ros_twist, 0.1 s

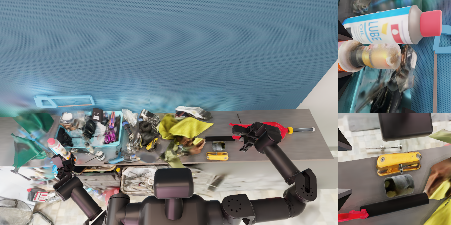R 411 -418 349, 4 23 -97, 99 -17 -1, 58. L 405 687 241, 85 31 -43, 35 -94 0, 41. Camera -128 -3 1482, 57 2 -82, -1 -100 -3

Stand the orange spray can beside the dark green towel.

right_twist: {linear: {x: 0.000, y: 0.000, z: 0.000}, angular: {x: 0.00, y: 0.00, z: 0.00}}
right_gripper: {position: 0.059}
left_twist: {linear: {x: -0.002, y: -0.007, z: 0.135}, angular: {x: 0.00, y: 0.00, z: 0.00}}
left_gripper: {position: 0.000}
